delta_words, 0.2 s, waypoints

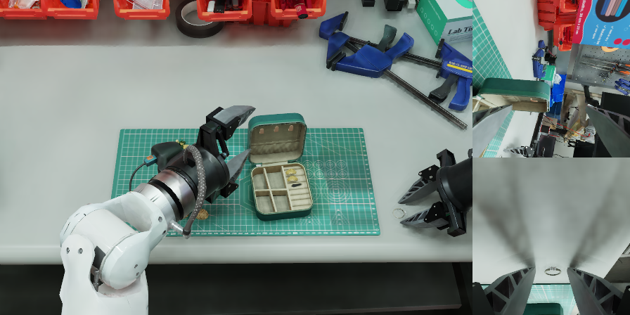R 281 839 482, -60 80 6, -9 1 -100, 35. L 23 717 546, 65 14 75, 1 -98 18, 83. Camera 850, 0 82 57, 100 0 0

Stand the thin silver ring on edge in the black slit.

R right 2 down 2 near 3 tipaway 0 close 5 L right 0 close 1
